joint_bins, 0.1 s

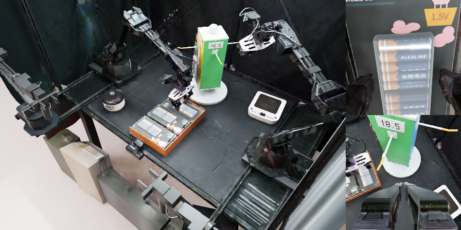R joints -27 -32 14 2 71 -1, 131 -191 355, 23 55 -80, 92 -39 -1, 0. L joints -2 29 -5 0 66 179, -19 0 56, 0 1 -100, 100 1 0, 55. Camera -758 -557 963, 53 44 -73, 64 -77 0

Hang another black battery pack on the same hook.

128 128 128 128 128 128 0 128 129 128 128 127 128 255
